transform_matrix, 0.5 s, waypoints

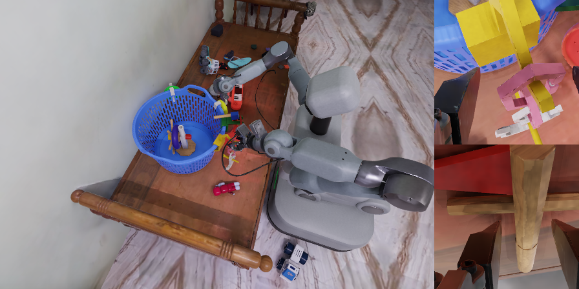R 698 -358 12, 70 -12 -71, 25 96 9, 32. L 336 112 312, 60 -31 -74, -52 -85 -6, 56. Camera 241 638 1180, 16 -49 -86, -95 -31 0
right matrix: -0.668 0.253 0.700 0.698 0.244 0.963 -0.116 -0.358 -0.703 0.093 -0.705 0.012; gripper: 0.032
left matrix: 0.613 -0.518 0.597 0.336 -0.422 -0.853 -0.307 0.112 0.668 -0.064 -0.741 0.312; gripper: 0.056

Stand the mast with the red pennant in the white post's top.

right matrix: -0.668 0.253 0.700 0.700 0.244 0.963 -0.115 -0.358 -0.703 0.094 -0.705 0.010; gripper: 0.000
left matrix: 0.613 -0.518 0.597 0.336 -0.422 -0.853 -0.306 0.112 0.668 -0.064 -0.742 0.312; gripper: 0.057
